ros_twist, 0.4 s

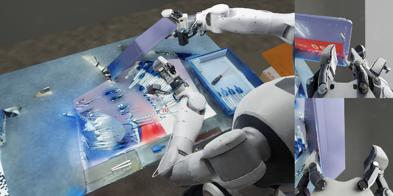R 641 -16 361, 63 75 -22, 26 7 96, 110. L 541 77 280, 87 15 47, -46 -8 88, 33. Camera -115 581 1017, 53 -36 -77, -56 -83 0

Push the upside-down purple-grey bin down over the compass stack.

right_twist: {linear: {x: -0.020, y: -0.008, z: -0.020}, angular: {x: -0.03, y: -0.01, z: -0.06}}
right_gripper: {position: 0.110}
left_twist: {linear: {x: -0.040, y: 0.103, z: -0.019}, angular: {x: 0.03, y: 0.15, z: -0.09}}
left_gripper: {position: 0.036}
